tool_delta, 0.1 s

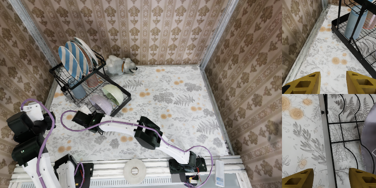R -286 856 397, -34 76 56, 73 -17 67, 41. L -432 654 316, -28 55 79, 94 0 34, 30. Camera 924, 1 83 56, 100 -1 0

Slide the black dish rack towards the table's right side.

R504502504501502501499 L500500500500500500499
